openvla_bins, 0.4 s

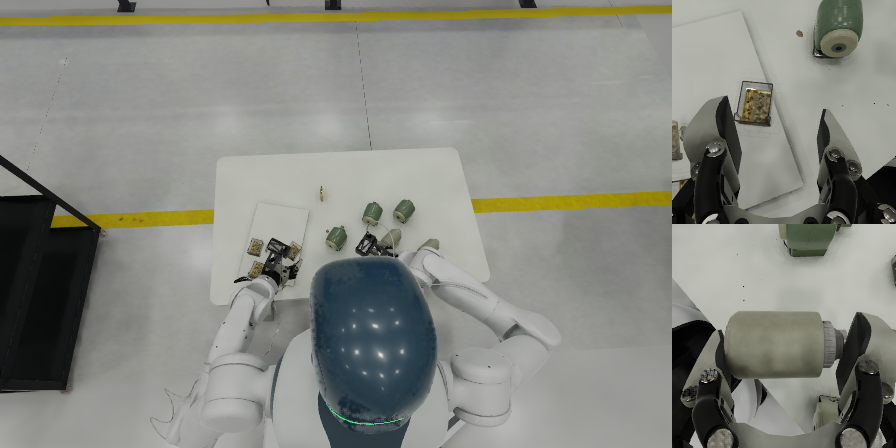R 107 112 1225, -56 -3 83, 56 -75 35, 86. L -146 110 1241, 39 -48 79, 88 43 -17, 64. Camera 1298, 2 -41 -91

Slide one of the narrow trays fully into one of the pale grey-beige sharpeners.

128 146 168 128 128 128 90 89 141 130 129 124 116 129
